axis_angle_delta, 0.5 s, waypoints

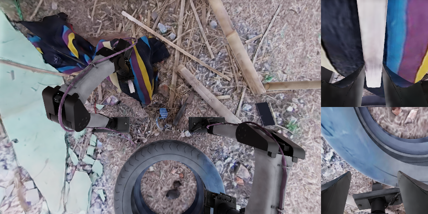R -297 -237 300, -33 7 -94, 24 97 -1, 73. L 253 179 165, 7 3 -100, 28 -96 0, 26. Camera 53 3 854, 7 -1 -100, 0 -100 1

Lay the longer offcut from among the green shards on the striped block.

right position: 0.0 0.0 0.0; gripper: 7.3
left position: -0.1 -0.1 -0.1; rotation: -0.39 0.66 -0.64 0.6; gripper: 1.1
